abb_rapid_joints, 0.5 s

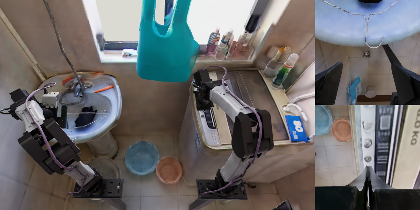R joints 15 98 75 -46 14 8, 355 -214 887, 40 -15 -91, 3 -98 17, 0. L joints 46 91 70 -52 18 43, 245 481 899, 42 0 -91, 0 -100 0, 86. Camera -160 24 1664, 57 -1 -82, 1 -100 1
T_ROB_R: MoveAbsJ [14.8,97.8,74.6,-45.9,13.8,8.1], vmax, fine, tool0;
T_ROB_R: g_MoveTo 0.0;
T_ROB_L: MoveAbsJ [45.9,90.6,70.2,-51.9,17.5,42.7], vmax, fine, tool0;
T_ROB_L: g_MoveTo 86.5;

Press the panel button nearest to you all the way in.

T_ROB_R: MoveAbsJ [14.7,98.3,74.8,-47.0,13.6,8.0], vmax, fine, tool0;
T_ROB_L: g_MoveTo 87.0;
